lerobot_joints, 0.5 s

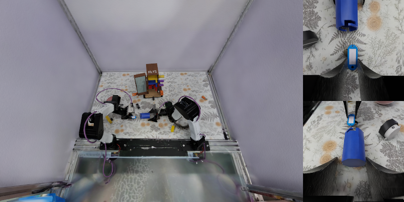R joints 37 124 36 73 -56 -11, 233 41 20, -8 99 -14, 100 8 -1, 65. L joints -5 85 41 -40 49 81, 220 187 39, 1 -74 -67, -100 -3 1, 22. Camera -173 -1 957, 51 2 -86, 1 -100 -2
{"right_j1.pos": 37.0, "right_j2.pos": 123.6, "right_j3.pos": 36.4, "right_j4.pos": 72.9, "right_j5.pos": -56.4, "right_j6.pos": -10.8, "right_grip.pos": 73, "left_j1.pos": -4.5, "left_j2.pos": 84.8, "left_j3.pos": 40.7, "left_j4.pos": -40.3, "left_j5.pos": 48.6, "left_j6.pos": 80.8, "left_grip.pos": 25}

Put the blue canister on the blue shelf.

{"right_j1.pos": 37.0, "right_j2.pos": 123.9, "right_j3.pos": 36.4, "right_j4.pos": 73.6, "right_j5.pos": -54.9, "right_j6.pos": -10.7, "right_grip.pos": 74, "left_j1.pos": -10.1, "left_j2.pos": 84.4, "left_j3.pos": 40.8, "left_j4.pos": -35.1, "left_j5.pos": 45.4, "left_j6.pos": 72.2, "left_grip.pos": 0}
